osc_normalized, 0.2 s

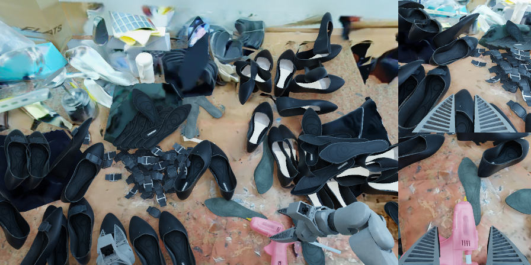R 329 -315 88, 19 46 -87, 92 -40 -1, 86. L 306 227 130, 71 30 -64, 39 -92 -1, 30. Camera 24 -43 1277, 49 -1 -87, -2 -100 1

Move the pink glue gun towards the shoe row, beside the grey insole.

[0.022, 0.039, -0.128, -0.001, -0.015, -0.015, -0.46, 0.000, 0.000, 0.000, 0.000, 0.000, 0.000, 0.49]
